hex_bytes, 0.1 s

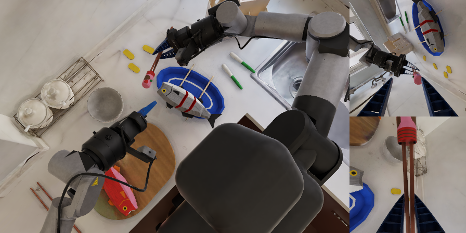R -60 896 407, -84 51 -19, -53 -71 46, 15. L -79 791 195, 54 51 67, -59 80 -13, 54. Camera 1240, 0 98 21, 100 0 0

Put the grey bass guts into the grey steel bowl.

800800800800800800EDF80081A83980B7D87C7775
